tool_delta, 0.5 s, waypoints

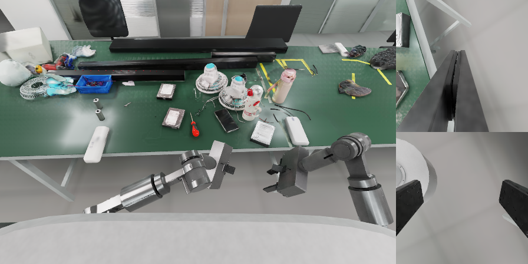R 297 715 332, -33 93 14, 39 0 92, 74. L 144 714 386, 52 79 32, -32 53 -78, 0. Base. Head 0 52. Camera 821, 1 77 63, 100 -1 0

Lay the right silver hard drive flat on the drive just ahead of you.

R500500500500500500498 L500500500 B523491496
